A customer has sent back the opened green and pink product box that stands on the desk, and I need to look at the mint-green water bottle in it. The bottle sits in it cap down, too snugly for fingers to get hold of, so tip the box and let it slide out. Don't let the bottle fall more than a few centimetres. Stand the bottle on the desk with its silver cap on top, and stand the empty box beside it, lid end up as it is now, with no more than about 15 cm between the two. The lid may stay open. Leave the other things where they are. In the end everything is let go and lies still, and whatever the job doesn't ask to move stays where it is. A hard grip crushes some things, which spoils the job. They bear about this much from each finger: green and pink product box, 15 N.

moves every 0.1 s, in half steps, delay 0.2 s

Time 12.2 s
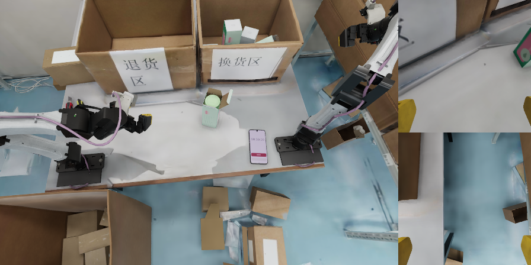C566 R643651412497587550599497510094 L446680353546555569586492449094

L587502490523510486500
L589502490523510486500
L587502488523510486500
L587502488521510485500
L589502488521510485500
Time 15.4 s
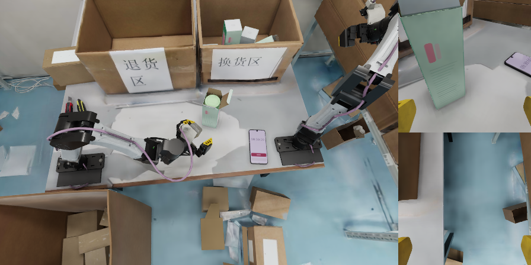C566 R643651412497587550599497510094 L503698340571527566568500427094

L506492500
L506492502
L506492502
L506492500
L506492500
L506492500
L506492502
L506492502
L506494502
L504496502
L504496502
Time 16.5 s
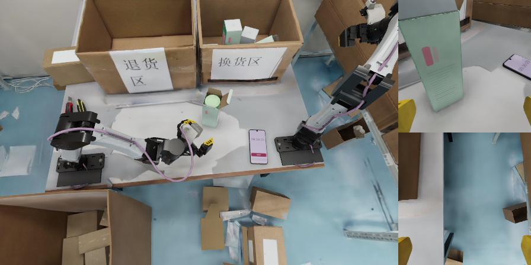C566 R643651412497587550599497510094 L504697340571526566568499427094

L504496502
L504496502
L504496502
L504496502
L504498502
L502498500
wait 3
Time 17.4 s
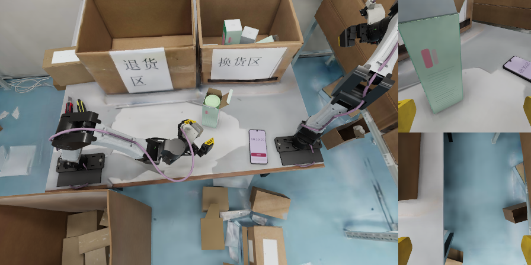C566 R643651412497587550599497510094 L504696340571525566569499427094

L503500510500494498500
L507502521500488498500
L511510537504476494500
L513518549509468491500
L510526555513462489500
L504526556515462489500
L498512550513468489500
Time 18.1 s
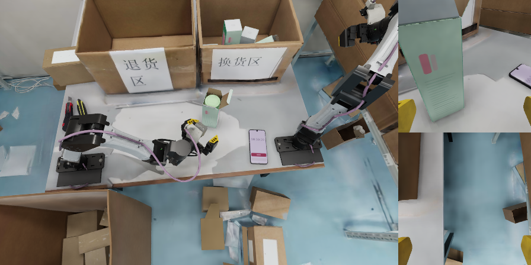C566 R643651412497587550599497510094 L508698343565520573575499434094

L497500544513472489500
L495494538513474489500
L498496534511478491500
L496504530510480495500
L494506526508484497500
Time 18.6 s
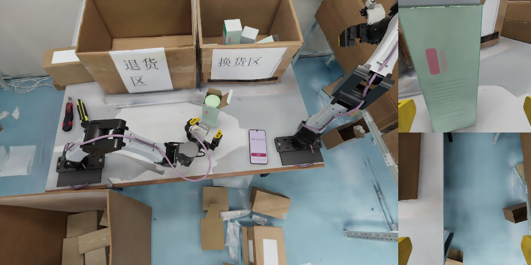C566 R643651412497587550599497510094 L510702351551509586586498449094

L496506526506486496500
L496506526506486498500
L498508528506486498500
L496508524506488500500
L495508518504492502500
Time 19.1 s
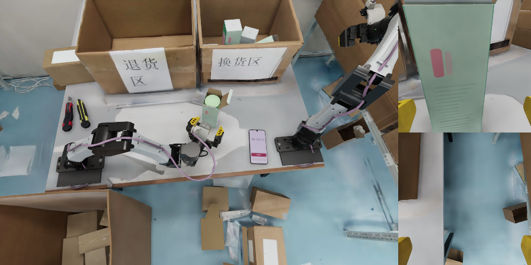C566 R643651412497587550599497510094 L511702354544503590590498457094

L493504514
L495502512
L497504510
L497504510
L499504510
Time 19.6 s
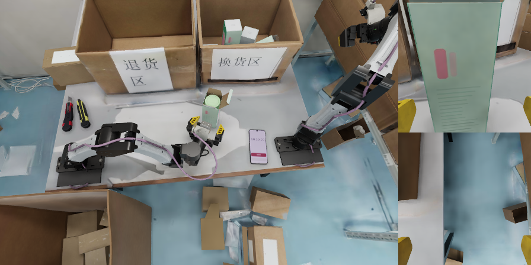C566 R643651412497587550599497510094 L511703355541502591591498459094

L499506510
L499506510
L499506510
L497506510
L499506510
L499506510
L497506510
L497506510
L497506510
L497506510
L497506510
L499506508
L500506506
L500506502
L500506500
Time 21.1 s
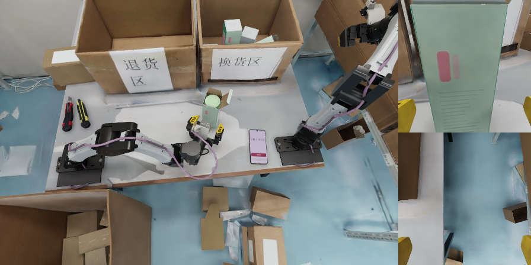C566 R643651412497587550599497510094 L510702356540502592592498460094

L500506500
L500506500
L500506500
L503512508504496502500
L505516518506492500500
L510520535508486499500
L509516545508482497500
L507506545508482495500
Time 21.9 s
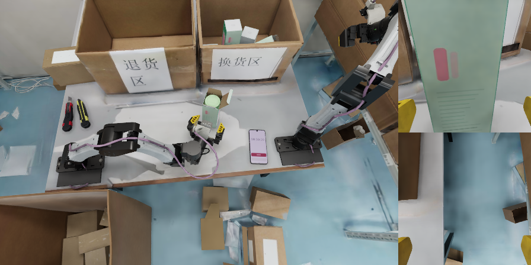C566 R643651412497587550599497510094 L511705358538500593593500462094

L505496538506488494500
L504490530504492496500
L504490522
L507492519
L507498515
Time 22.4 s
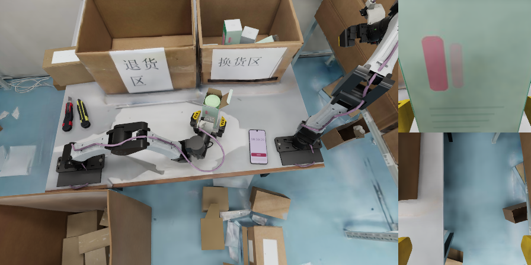C566 R643651412497587550599497510094 L512706367529496596596500471094

L507504515
L509506515
L511506515
L511506509
L512506503
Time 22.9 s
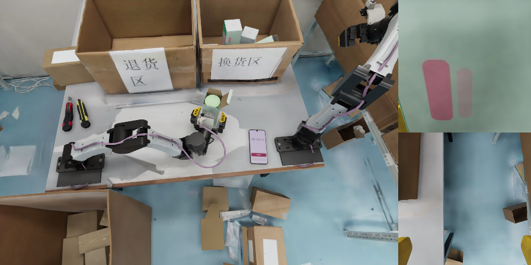C566 R643651412497587550599497510094 L512705370527495596596498473094

L512508499
L510508497
L510508497
L510506497
L510508497
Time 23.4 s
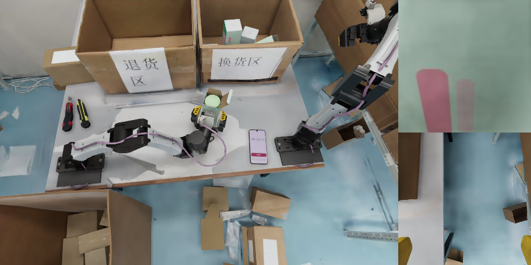C566 R643651412497587550599497510094 L513705371527495596596498473094

L510506497
L510506497
L508506497
L508506497
L508506497
L508506497
L508506497
L508506499
L506506498
L504504498
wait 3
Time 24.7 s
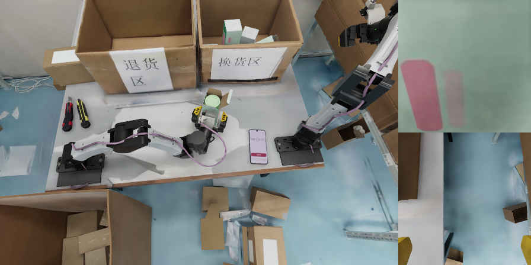C566 R643651412497587550599497510094 L514706371529496596596500471094

L502500498500498498472
L502500500500498498472
L500500498498498500485
hold
hold
hold
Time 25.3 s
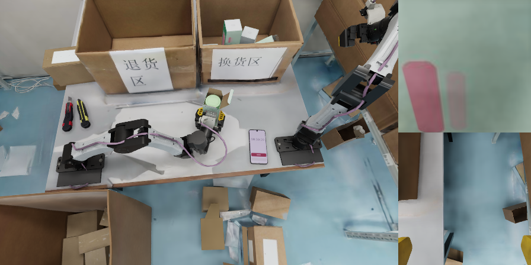C566 R643651412497587550599497510094 L514706371529495596596499471069

hold
hold
hold
hold
hold
hold
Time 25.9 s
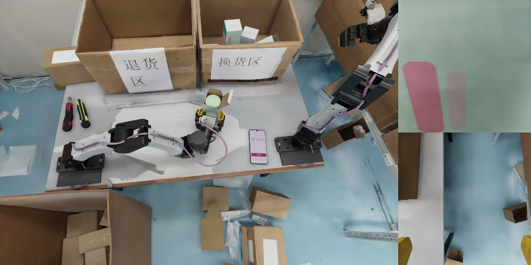C566 R643651412497587550599497510094 L514706371528496596596499472069

hold
hold
hold
L498488502502500500495
L498474502502500500508
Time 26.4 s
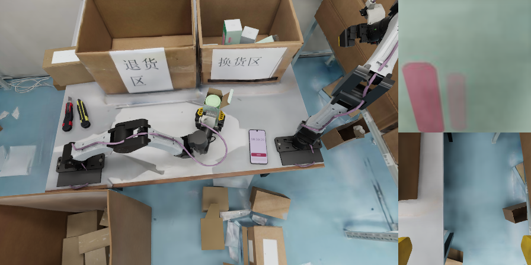C566 R643651412497587550599497510094 L514706371528496596596499472069

L498446500500500500500
L498418500498500500500
L498396498486504495500
L498376498475506486500
L497376492464512475500
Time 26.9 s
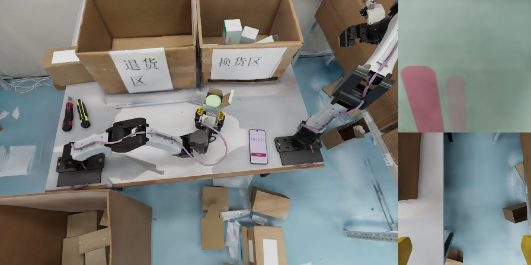C566 R643651412497587550599497510094 L514705371529500596596504471069

L497386488458520469500
L491416483456526469500
L487446481456530473500
L483462479456534475500
L486458477458536471500
